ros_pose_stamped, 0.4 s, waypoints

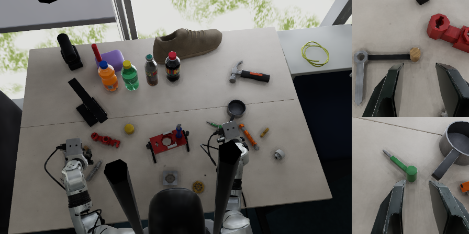R 391 -202 46, 79 9 -60, 19 -97 11, 24. L 348 333 50, 70 3 -71, 4 -100 1, 33. Camera -27 12 1047, 44 -3 -90, -8 -100 -1
right_pose: {position: {x: 0.3912, y: -0.2022, z: 0.0464}, orientation: {x: 0.888, y: 0.112, z: 0.446, w: 0.006}}
right_gripper: {position: 0.0240}
left_pose: {position: {x: 0.3479, y: 0.3333, z: 0.0501}, orientation: {x: -0.925, y: -0.022, z: -0.380, w: 0.005}}
left_gripper: {position: 0.0335}

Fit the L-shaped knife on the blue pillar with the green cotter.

right_pose: {position: {x: 0.3929, y: -0.1961, z: 0.0494}, orientation: {x: 0.885, y: 0.123, z: 0.450, w: 0.004}}
right_gripper: {position: 0.0246}
left_pose: {position: {x: 0.3479, y: 0.3334, z: 0.0502}, orientation: {x: -0.925, y: -0.022, z: -0.380, w: 0.005}}
left_gripper: {position: 0.0348}
